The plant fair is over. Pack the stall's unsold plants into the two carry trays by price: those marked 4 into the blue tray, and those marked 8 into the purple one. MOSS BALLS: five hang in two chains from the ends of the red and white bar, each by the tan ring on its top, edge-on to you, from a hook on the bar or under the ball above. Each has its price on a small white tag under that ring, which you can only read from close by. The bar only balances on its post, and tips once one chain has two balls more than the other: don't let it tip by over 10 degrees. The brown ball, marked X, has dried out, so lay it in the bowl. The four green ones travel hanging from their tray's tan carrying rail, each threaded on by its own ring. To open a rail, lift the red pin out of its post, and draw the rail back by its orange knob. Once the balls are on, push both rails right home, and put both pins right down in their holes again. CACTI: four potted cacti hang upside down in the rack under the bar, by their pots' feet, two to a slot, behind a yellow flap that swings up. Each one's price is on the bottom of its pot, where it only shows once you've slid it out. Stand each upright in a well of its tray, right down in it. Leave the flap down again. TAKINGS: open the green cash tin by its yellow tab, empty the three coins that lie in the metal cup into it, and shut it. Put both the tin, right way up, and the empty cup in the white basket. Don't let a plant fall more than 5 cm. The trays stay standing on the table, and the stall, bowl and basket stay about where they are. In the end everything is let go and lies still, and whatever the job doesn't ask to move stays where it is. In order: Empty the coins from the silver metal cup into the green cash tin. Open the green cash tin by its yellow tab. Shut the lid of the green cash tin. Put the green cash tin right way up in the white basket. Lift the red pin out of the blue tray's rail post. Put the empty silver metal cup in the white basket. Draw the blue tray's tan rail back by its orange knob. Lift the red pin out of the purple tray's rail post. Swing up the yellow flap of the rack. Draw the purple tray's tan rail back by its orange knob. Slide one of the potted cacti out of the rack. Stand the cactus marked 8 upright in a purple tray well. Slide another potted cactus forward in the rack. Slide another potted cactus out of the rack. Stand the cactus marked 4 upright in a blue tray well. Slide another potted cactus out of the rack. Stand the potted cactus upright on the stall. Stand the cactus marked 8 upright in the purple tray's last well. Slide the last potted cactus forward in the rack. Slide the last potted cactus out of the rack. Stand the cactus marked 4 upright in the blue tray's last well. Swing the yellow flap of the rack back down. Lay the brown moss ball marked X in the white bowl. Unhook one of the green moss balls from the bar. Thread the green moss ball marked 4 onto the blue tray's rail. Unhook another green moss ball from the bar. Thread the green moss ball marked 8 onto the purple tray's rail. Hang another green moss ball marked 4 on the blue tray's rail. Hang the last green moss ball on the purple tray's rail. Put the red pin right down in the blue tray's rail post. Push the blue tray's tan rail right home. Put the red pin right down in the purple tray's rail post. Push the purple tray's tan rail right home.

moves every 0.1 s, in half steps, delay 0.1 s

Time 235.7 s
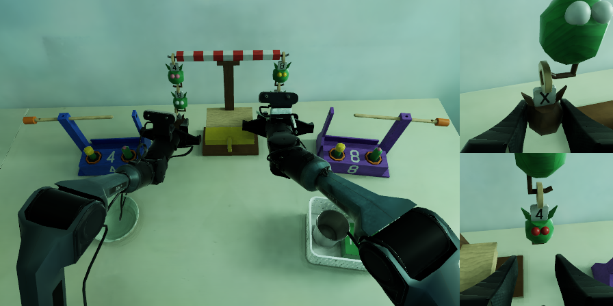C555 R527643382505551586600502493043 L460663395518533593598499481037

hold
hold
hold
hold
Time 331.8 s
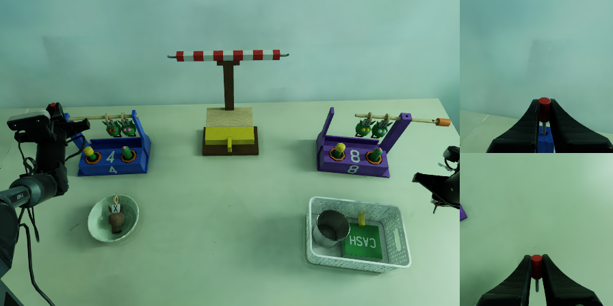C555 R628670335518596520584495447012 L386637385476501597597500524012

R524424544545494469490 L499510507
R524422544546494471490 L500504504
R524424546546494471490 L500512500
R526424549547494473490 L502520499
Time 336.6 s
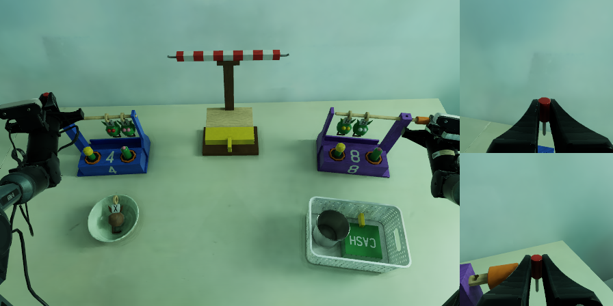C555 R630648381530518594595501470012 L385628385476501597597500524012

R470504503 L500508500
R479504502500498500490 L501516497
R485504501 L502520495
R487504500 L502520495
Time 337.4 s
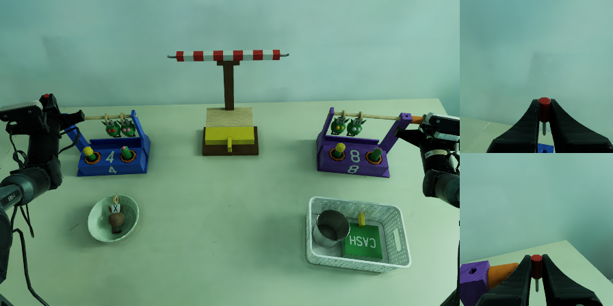C555 R626648382530518594595502470012 L386629385476500597597500524012

R496504500497500499504 L499530494
R496504500 L500524496
R496504500500500500490 L498518496
R496504502 L499516498
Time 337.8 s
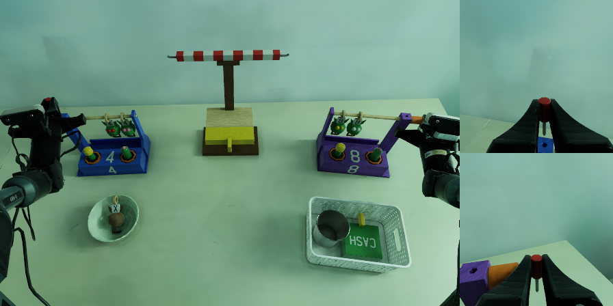C555 R626648381530518594595501469012 L386631384476500597597500524012

R496502502 L499518498
R498502501500498500504 L499518498
L499516498
R498502501500498500490 L499510498
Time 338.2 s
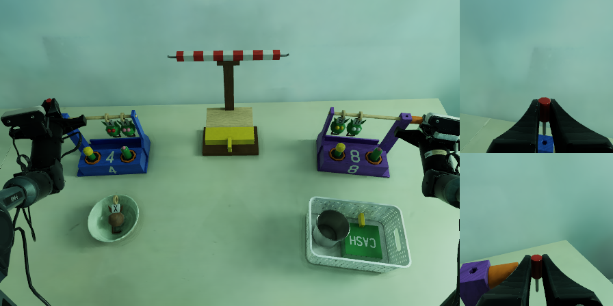C555 R626648381530518594595501469012 L386632384476500597597500524012

hold
R498502501500500500504
hold
R504472498500498500490 L500506500
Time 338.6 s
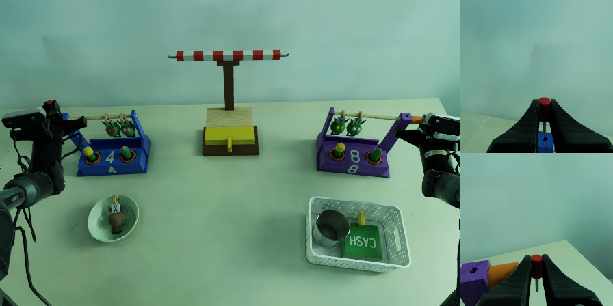C555 R626648381530518594595501469012 L386633384476501597597500524012

R508442494 L502512499
R511428492 L502514499503500501500
R504410491505500497490 L502512504
R501402488512504496490 L499510507
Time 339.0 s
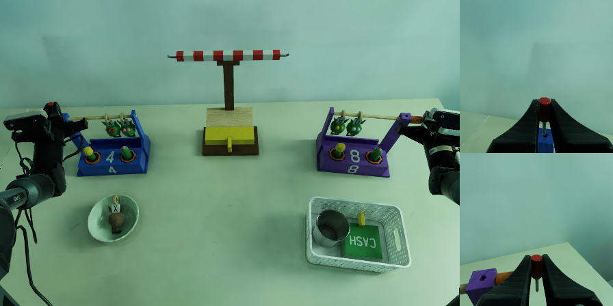C555 R625642381527518594596501472012 L386635384476500597597500524012

R502416487512504498490 L499506507
R481432485517504498504 L500504509
R464444483521506498500 L499502512
R460454485521506498490 L499504512
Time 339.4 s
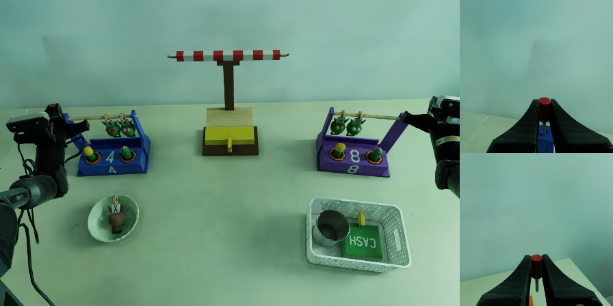C555 R621629380526511596596500473012 L386637384476499597597500524012

R463476486517508498490 L498506513
R471496488513508500490 L497508511
R478508489509508500490 L498506510
R488508490504508500490 L500502509
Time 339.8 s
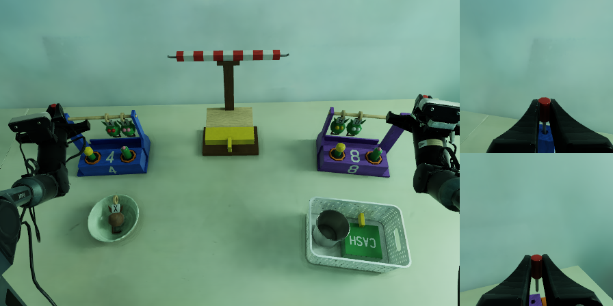C555 R611627379526503596596501474012 L385638385476500597597500524012

R504514498503508501490 L499496507
R517518502503506501504 L499496507
R522520507501506502500 L499496507
R522522507501506502490 L499494507
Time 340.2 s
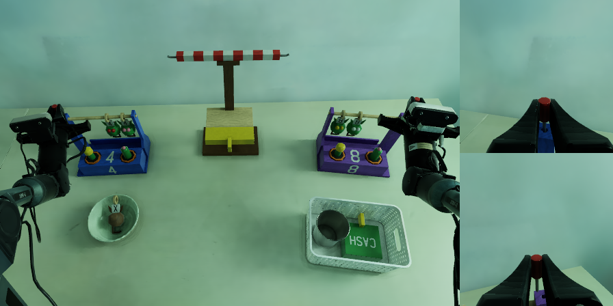C555 R608629379526501596596501474012 L385639386476500597597500524012

R522514507501506502490 L498496505
R522504504504506503490 L499502503
R522498502504506503504 L500508500
R521494500503506501500 L501514497
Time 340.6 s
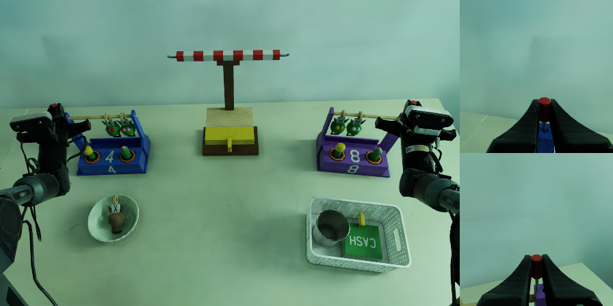C555 R608632380526502596596501474012 L385639386476499597597500524012

R521494500503506501490 L499512498
R521496500503506501490 L499512498
R518498500501506502490 L499512498
R515500499501506502504 L501512497
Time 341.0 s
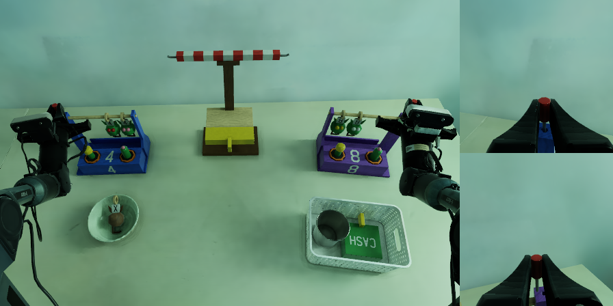C555 R609631380527501596596501473012 L385639386476498597597500524012

R512500498 L499512498
R508500498500502500490 L499512498
L498510496
L499510498
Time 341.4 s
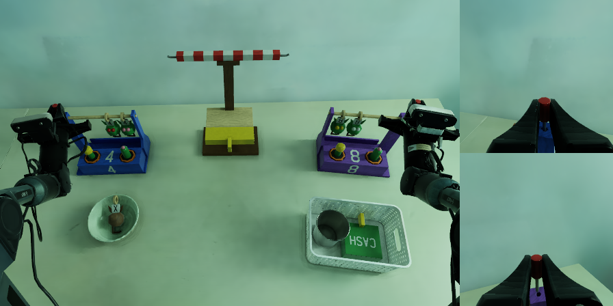C555 R610631380529501596596502471012 L385639386476498597597500524012

R498500501500500500504 L501508497
L501506497
R498500501500498500490 L498502496
L499496498
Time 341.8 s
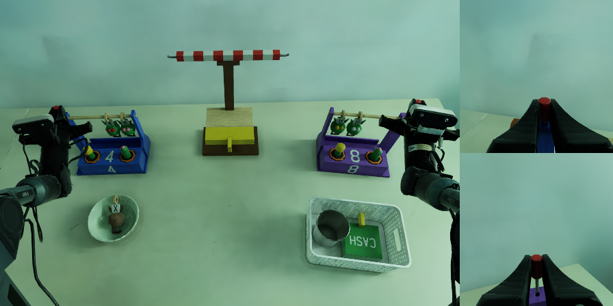C555 R611631380529501596596502471012 L385641386476499597597500524012

L499494498
R498500501500500500504 L502494499
L500494500
R498502501500500500490 L500494500
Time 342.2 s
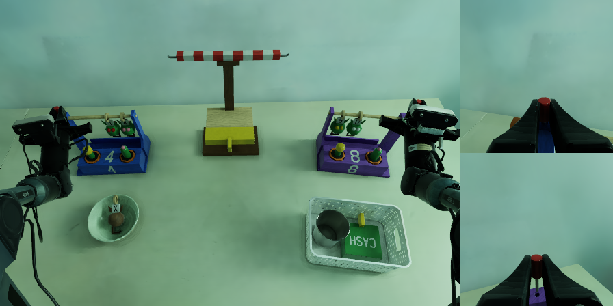C555 R611631380529500596596502471012 L385641386476500597597500524012

R498502501 L499494498
L499496498
L500496500
R499498498500500500504 L500496500
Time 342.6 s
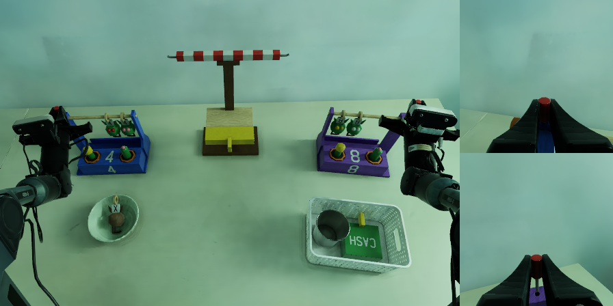C555 R611632380529501596596502471012 L385641386476500597597500524012

R500506500 L502470499
R500514500499500498490 L501444497
R500518504 L499424498
R501518506 L500416500
